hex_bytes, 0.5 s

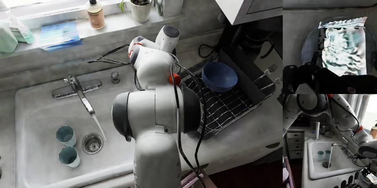R 56 955 684, -18 97 14, -22 -18 96, 88. Camera 993, 0 87 49, 100 0 0

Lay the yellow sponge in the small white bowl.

90E78545580A8007FD000
